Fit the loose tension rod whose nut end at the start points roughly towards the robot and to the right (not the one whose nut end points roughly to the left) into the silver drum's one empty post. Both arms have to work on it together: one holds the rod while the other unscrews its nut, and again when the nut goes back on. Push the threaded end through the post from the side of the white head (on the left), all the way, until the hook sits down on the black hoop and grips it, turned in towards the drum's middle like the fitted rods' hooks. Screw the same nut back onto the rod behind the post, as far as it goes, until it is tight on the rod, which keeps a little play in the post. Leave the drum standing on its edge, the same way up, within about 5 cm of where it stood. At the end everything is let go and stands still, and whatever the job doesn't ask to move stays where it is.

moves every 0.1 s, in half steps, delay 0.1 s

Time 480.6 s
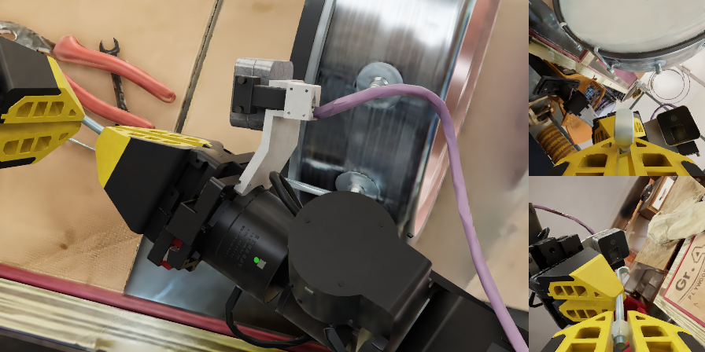C568 R472665323421501561537580547009 L467665326584553506541428556004

R500498500576500443492
R502498502549502463492
R502498502524502480492
R502498502512502489492
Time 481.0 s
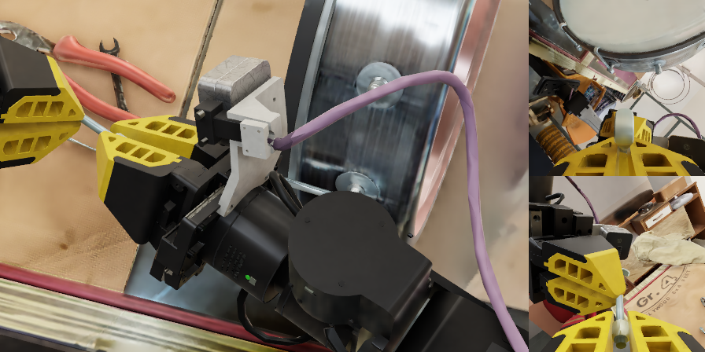C568 R472665323420501561554546570009 L467665326584553506541428555004

R502498502507502494492
R502498502
hold
R502498502
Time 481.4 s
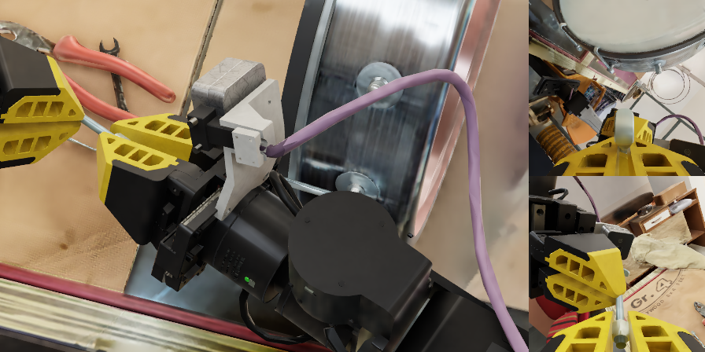C568 R472665323420501561555543572009 L467665326584553506541428555004

hold
R502498502498500500514
R502498502498500500512
R502498500498500500510
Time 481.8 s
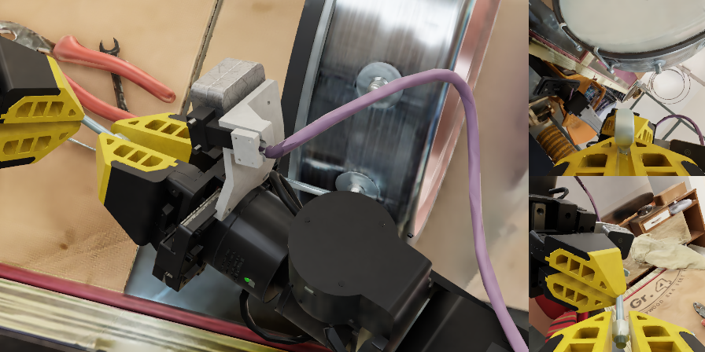C568 R472665323420502561555542572020 L467665326584553506542427555004

R500494498
R500492500
R500492500
R500496498497498488500
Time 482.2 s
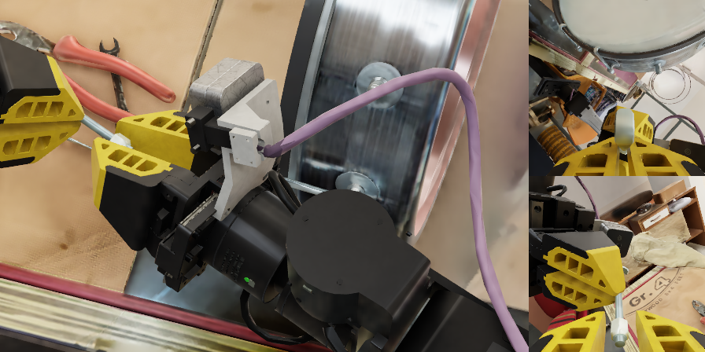C568 R472665323420502561555542572020 L467665326584553506542427555004

R500498498494494471500
R502500498493492457500
R499516496491488447500
R497534497489486441500 L500506502
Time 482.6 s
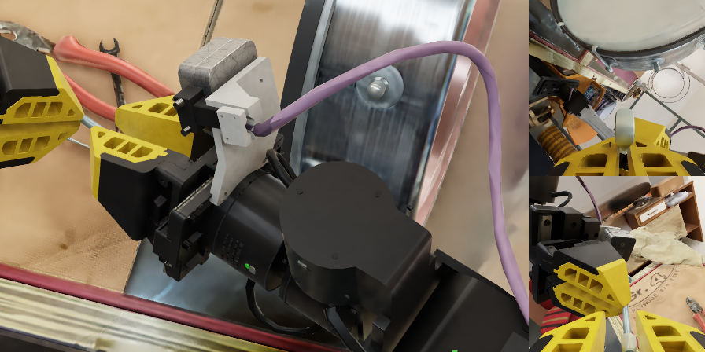C568 R472659323420510559558538572021 L467664326585553506541427554004

R497556497486486435500 L500506502
R501568496483488432500
R505568493483488430500
R509560492483488430500
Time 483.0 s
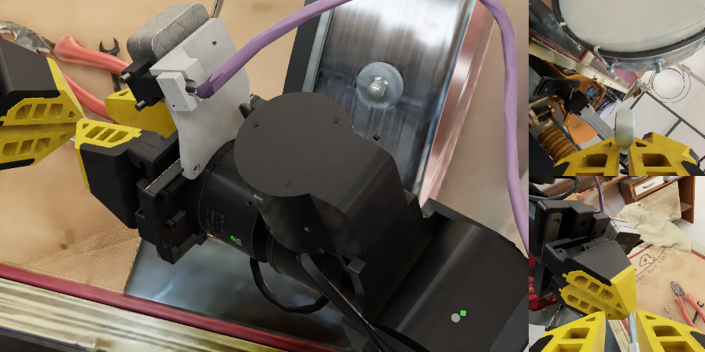C568 R471657323422531555562525574021 L467665326585553506542427555004

R510558492483488432500
R512558489483488432500
R516562488483488430500
R518560488483488430500
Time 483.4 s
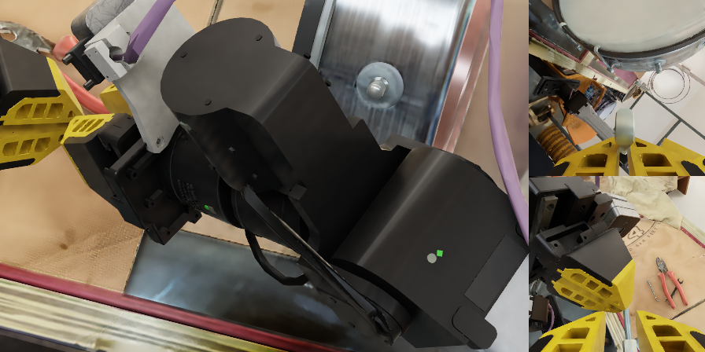C568 R471657323432555548563510577021 L467665326585553506541427555004

R519560486482488428500
R521562483483490442500
R525564482486494456500
R528562480487496468500
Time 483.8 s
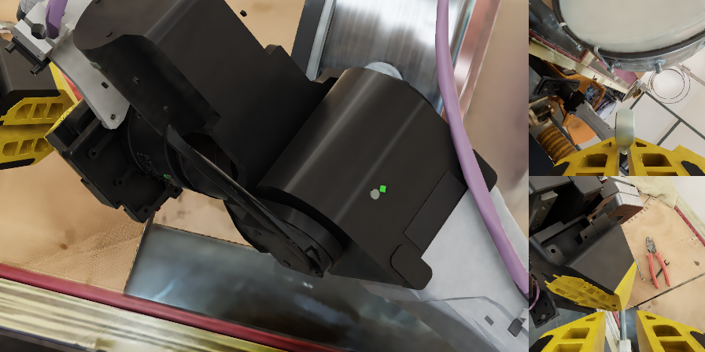C568 R471658324442569544561501579021 L467665326585553506541427555004

R517542486491498479500
R507532492495498487500
R503528495496498489500
R499522496498498490500
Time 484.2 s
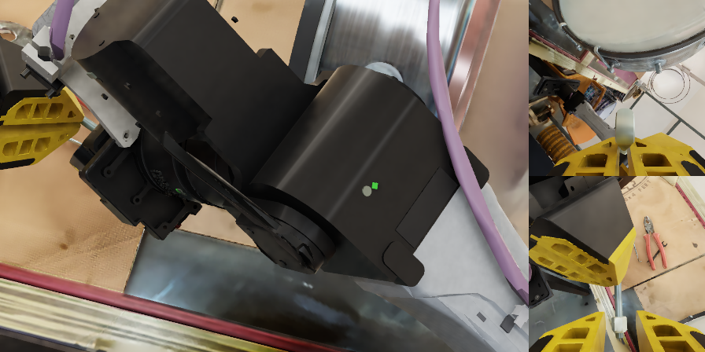C568 R473663322449576540560498580021 L467665326585553506541427555004

R500510498
R498506500
R497504503
R497504503
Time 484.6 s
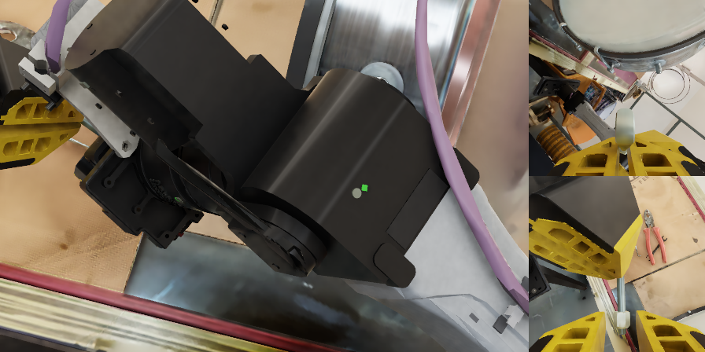C568 R474664321450577540560497580021 L467665326585553506541428555004

R497504503
R497502503
R497502503
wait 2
R500494500
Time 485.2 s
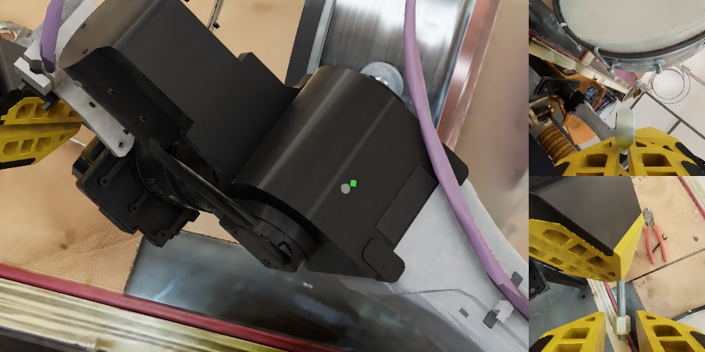C568 R473665321451578540560497580021 L467665326585553506541428555004

R500494500
R502500500
R503508497
R505510497
R505496497
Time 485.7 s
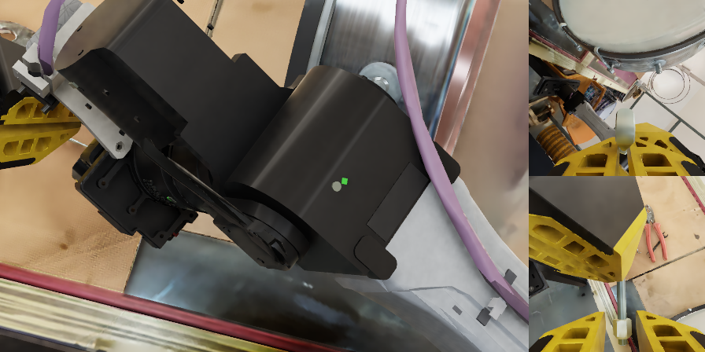C568 R473669321454580538560497580021 L467665326585553506541428555004

R505476497506500511500
R505470497506500511500
R507474496504500509500
R505478497504500507500
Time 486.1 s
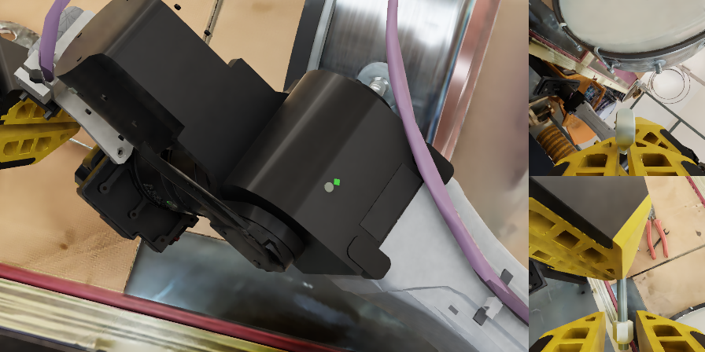C568 R473669321453579538560497580021 L467665326585553506541428555004

R503480497504500507500
R504484499503500505500
R502494500
hold
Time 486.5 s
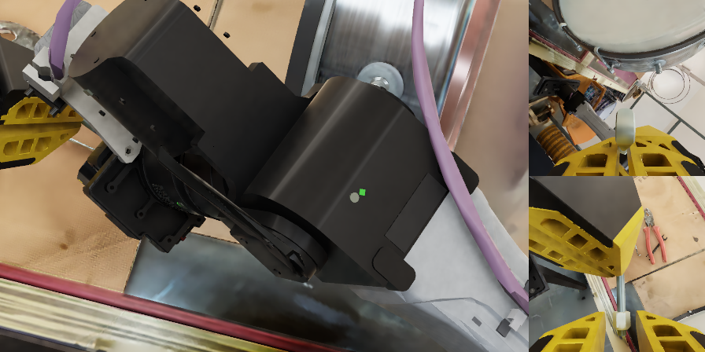C568 R474665321450576541560497580021 L467665326585553506541428555004

R498510502
R498508502
R498506500
R498504500
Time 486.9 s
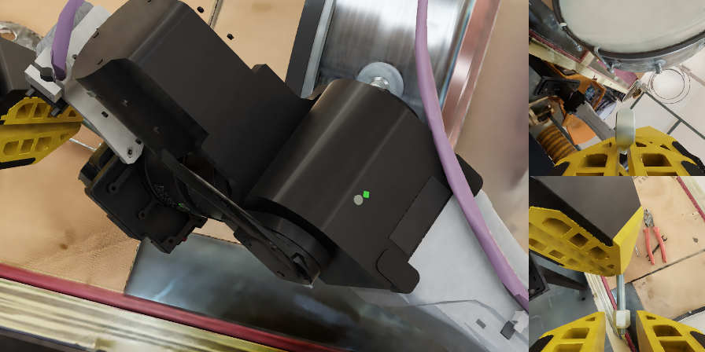C568 R474665321450576540560497580021 L467665326585553506541428555004

R498506502
R498506502
R498504500
R498504500
R498504502498500498480
R498504502498500498480
R498504500498500498492
R498504498498500500492
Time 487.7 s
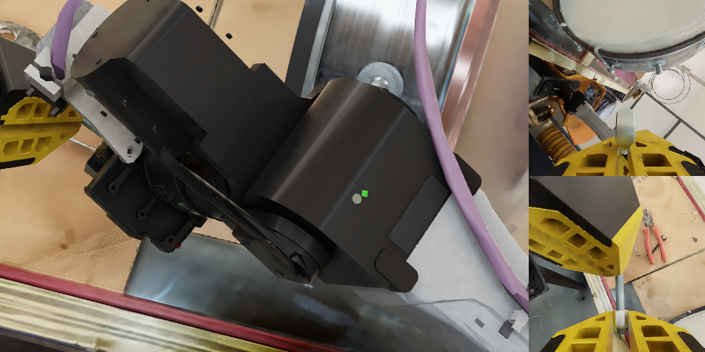C568 R474666321450577540560497580009 L467665326584553506542428555004

R498504498498500500492
R498504498
R498504498
R500504498512500489492
R500504498526500480492
R502504500537500472492
R504502499544500466492
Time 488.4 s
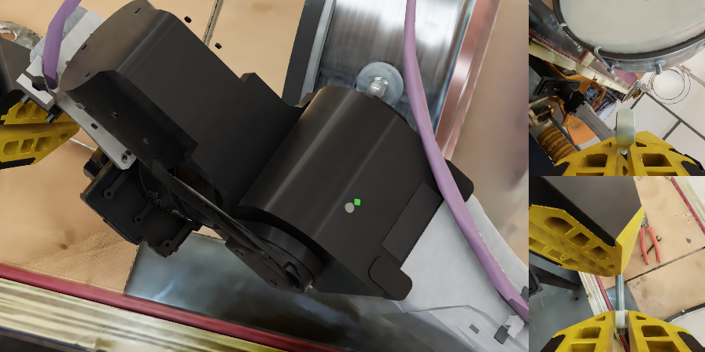C568 R474666321455576547560486579009 L467666326584554506542428556004

R508498500546500466492 L502494502
R508496500548500465492 L502492502
R510496500548500465492 L502492502
R510494500548500465492 L502490502505500495496
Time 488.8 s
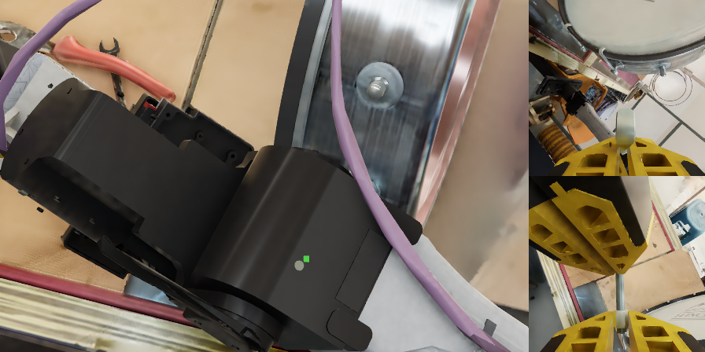C568 R474667321469571563554459573009 L467666326584555506542429557004

R510492498548500467492 L502488500505500495496
R510492498548500465492 L502490500505500495496
R511490496548498467492 L502488500505500495496
R511490494548498465492 L502488500505500495496
